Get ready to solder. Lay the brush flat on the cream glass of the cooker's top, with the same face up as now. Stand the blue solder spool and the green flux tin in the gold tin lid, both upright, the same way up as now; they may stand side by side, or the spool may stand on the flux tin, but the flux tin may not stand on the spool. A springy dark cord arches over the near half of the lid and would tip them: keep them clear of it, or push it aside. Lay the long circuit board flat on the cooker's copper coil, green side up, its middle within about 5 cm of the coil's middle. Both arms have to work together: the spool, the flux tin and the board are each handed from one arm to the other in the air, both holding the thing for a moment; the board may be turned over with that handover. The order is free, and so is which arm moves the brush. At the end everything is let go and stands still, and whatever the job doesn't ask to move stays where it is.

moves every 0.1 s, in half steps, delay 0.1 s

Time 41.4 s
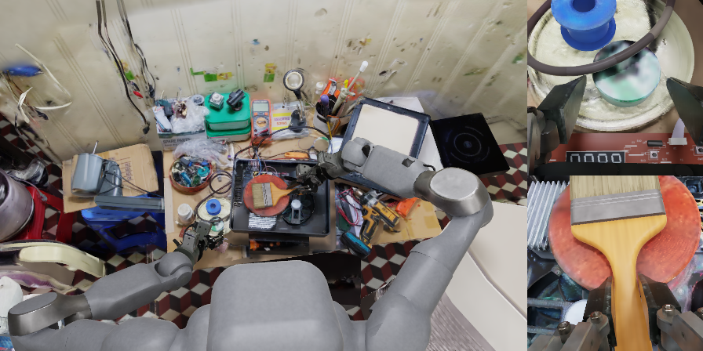C564 R523798379436577494491500600022e609683323 L458825356524572566593502464064e372726263

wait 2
R511472513 L494494488
R521446523 L491490477
R524440532 L489490475
R531448538500518500490 L489480467
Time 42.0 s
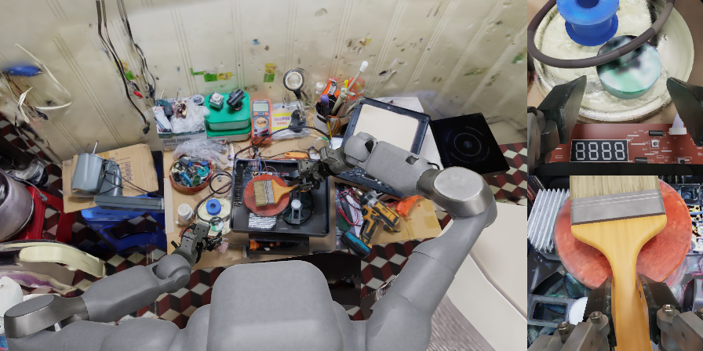C564 R525792380436577493490500600022e610680322 L456824353524571566594502465064e370724261

R537454537498534500490 L484468460
R537468529498538500490 L481452459497506503500
R529482519496538499490 L482440463497510505500
R517494506496522499490e529508472 L488456481500508502500
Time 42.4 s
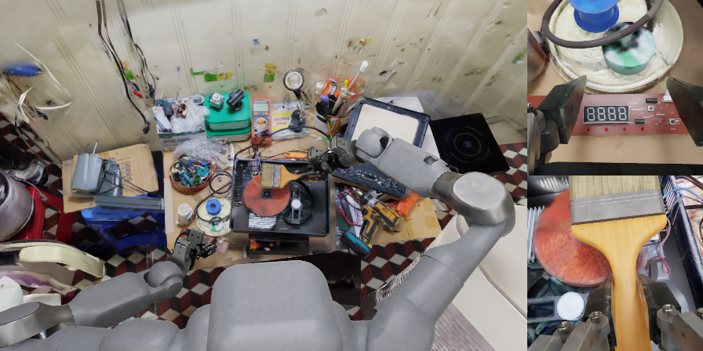C564 R532785388437577507513502599022e616677316 L452817346524573564593503462064e367717257

R517494506498522502490e531512472 L496476491497514505500
R519494515498534502490 L493486496495522511500
R526496514496540499490 L487484505497526514500
R524490513496538499490 L486492507495526513500
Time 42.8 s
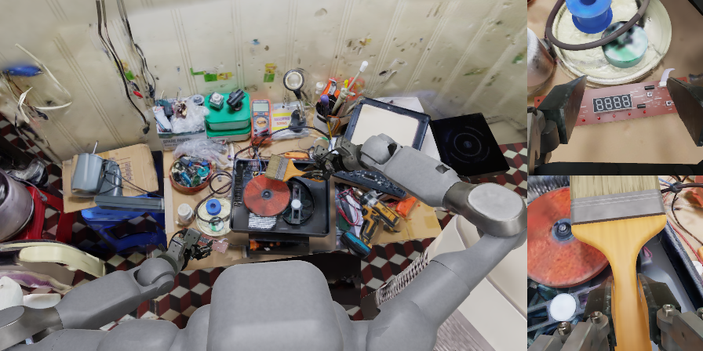C564 R537784390440578519534504594022e622678310 L451812343527576559587507451064e365709254

R523488515498538500490 L486496509495524515500
R525490516498538500490 L486496509495524515500
R524490513496538501490 L488494508495526513500
R523490515496538501490 L488494510495526513500
